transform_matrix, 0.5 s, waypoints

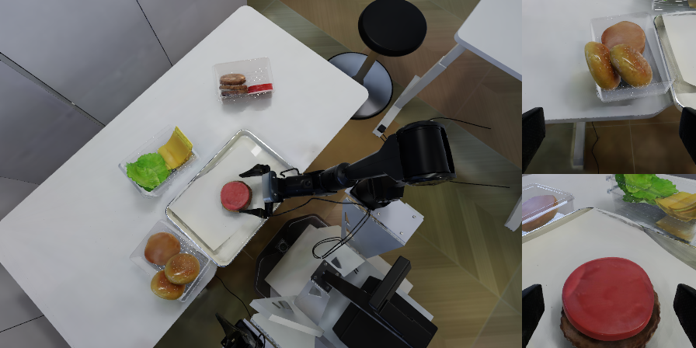R 269 -8 71, 64 67 -37, 71 -70 -4, 99. L 95 289 168, 80 3 -61, 0 -100 -6, 100. Camera 161 42 759, 16 -18 -97, -73 -68 1
right matrix: 0.286 0.709 0.645 0.269 0.233 -0.704 0.671 -0.008 0.930 -0.042 -0.366 0.071; gripper: 0.099
left matrix: 0.606 -0.004 0.795 0.095 -0.047 -0.998 0.031 0.289 0.794 -0.056 -0.606 0.168; gripper: 0.100

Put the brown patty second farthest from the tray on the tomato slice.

right matrix: 0.434 0.446 0.783 0.328 0.128 -0.891 0.436 -0.094 0.892 -0.089 -0.444 0.133; gripper: 0.100
